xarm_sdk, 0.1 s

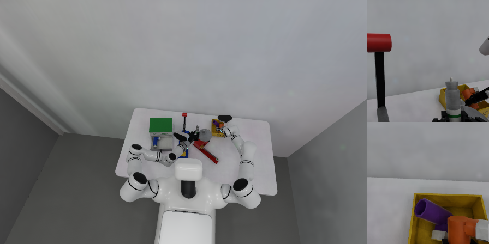R 562 -240 45, 50 0 -86, 0 -100 0, 32. L 457 -42 167, 77 -48 -41, -45 -87 18, 21. Camera -170 18 1379, 51 3 -86, 6 -100 0
right.set_servo_cartesian([561.6, -240.5, 45.1, 179.8, -30.2, 0.0])
right.set_gripper_position(428)
left.set_servo_cartesian([456.7, -42.4, 167.1, 156.8, -63.6, -6.5])
left.set_gripper_position(283)

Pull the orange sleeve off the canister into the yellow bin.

right.set_servo_cartesian([561.6, -240.5, 45.1, 179.9, -30.3, 0.0])
right.set_gripper_position(280)
left.set_servo_cartesian([456.3, -42.8, 167.4, 156.6, -63.6, -6.3])
left.set_gripper_position(121)
